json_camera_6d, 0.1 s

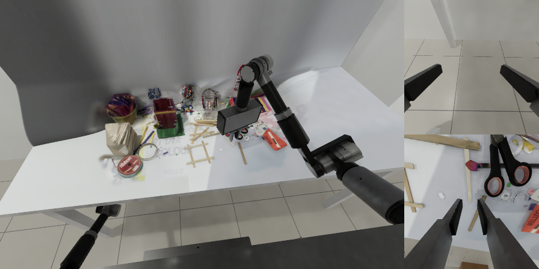R 130 12 713, 0 63 78, 90 -34 28, 21. L -475 276 1062, -8 -16 98, 99 -11 7, 82. Base. Head -7 50. Camera 611, 0 -63 -77
{"right": {"position": [0.130, 0.012, 0.713], "rotation": [-0.439, -0.701, 0.563, 0.899, -0.341, 0.275], "gripper": 0.021}, "left": {"position": [-0.475, 0.276, 1.062], "rotation": [-0.093, -0.981, -0.169, 0.992, -0.105, 0.068], "gripper": 0.082}, "base": [0.000, 0.000, 0.000], "head": [-0.122, 0.871]}

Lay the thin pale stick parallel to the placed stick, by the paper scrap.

{"right": {"position": [0.128, 0.009, 0.716], "rotation": [-0.448, -0.695, 0.561, 0.894, -0.348, 0.283], "gripper": 0.022}, "left": {"position": [-0.475, 0.276, 1.062], "rotation": [-0.094, -0.981, -0.168, 0.992, -0.107, 0.069], "gripper": 0.082}, "base": [0.000, 0.000, 0.000], "head": [-0.121, 0.871]}
